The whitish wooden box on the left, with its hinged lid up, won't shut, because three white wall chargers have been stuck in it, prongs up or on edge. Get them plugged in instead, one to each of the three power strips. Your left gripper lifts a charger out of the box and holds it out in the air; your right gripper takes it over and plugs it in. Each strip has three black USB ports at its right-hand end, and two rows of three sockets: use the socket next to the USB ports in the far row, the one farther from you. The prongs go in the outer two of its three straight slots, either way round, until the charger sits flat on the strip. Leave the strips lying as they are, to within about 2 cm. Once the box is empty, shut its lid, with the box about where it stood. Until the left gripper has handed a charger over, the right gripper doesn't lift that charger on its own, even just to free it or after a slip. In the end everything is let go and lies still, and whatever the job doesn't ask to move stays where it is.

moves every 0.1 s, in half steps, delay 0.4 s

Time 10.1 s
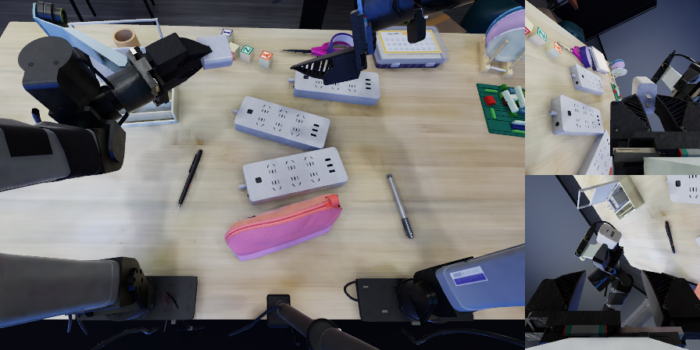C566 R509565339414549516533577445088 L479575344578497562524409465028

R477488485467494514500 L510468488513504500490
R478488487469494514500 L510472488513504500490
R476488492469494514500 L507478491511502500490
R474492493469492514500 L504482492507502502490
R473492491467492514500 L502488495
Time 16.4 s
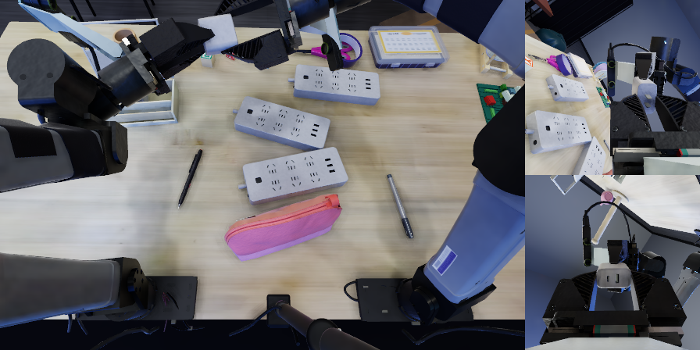C566 R485569342407535491528552420048 L482566341581487557519414453028

R498500507 L499510503
R498500507 L501510502493500498500
R499502504 L499510503493500498500
R499502504 L499508503
L472514493491496499500
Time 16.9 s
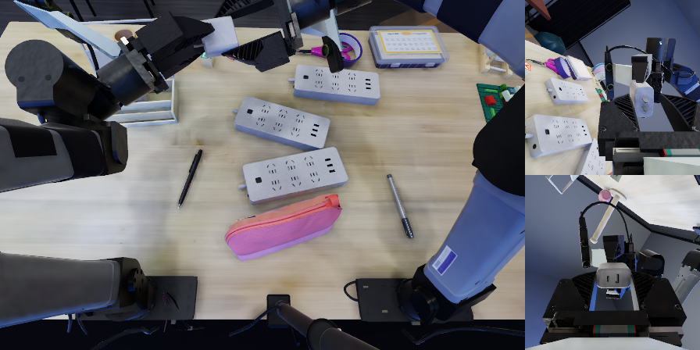C566 R485569341407535489529551419048 L482564340581485557519416450050

L444520482489494500500
L432522476487492500500
R526502514506500498490 L445522495489488504500
R556506524507500495490 L468514516493488509500
R579510529505500492490 L474512539495482515500
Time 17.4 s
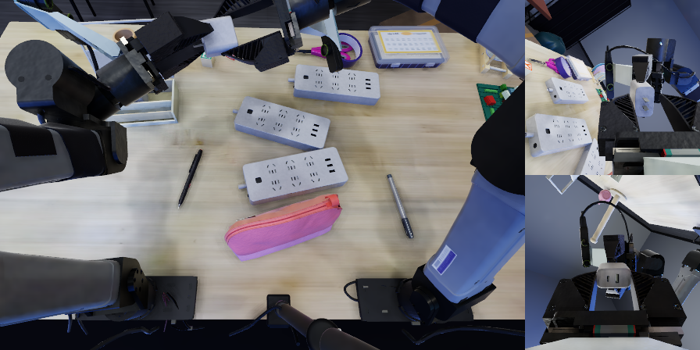C566 R485569341407535489529551419048 L480565341580485559520415452050

R571512521501502491490 L481506535497486514500
R560522506505498483490 L473504548497478516500
R545530494508494476490 L466508557496474518500
R539532496511494472490 L463506561497472520500
R549542499517494464490 L455514563495470527500
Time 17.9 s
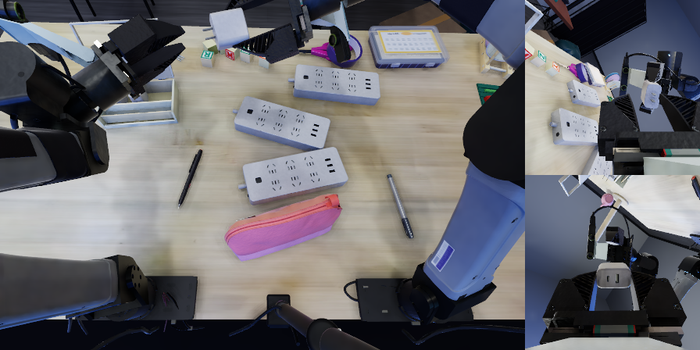C566 R491569347407537492529556423048 L469569345573491568526412461050

R562550507521496458490 L451530563488468532500
R573556514525496452490 L447544560482468538500
R580558515526498450490 L448552555477468542500
R580560515528496447490 L449560546474470546500
R580560515528496447490 L452566537472474546500
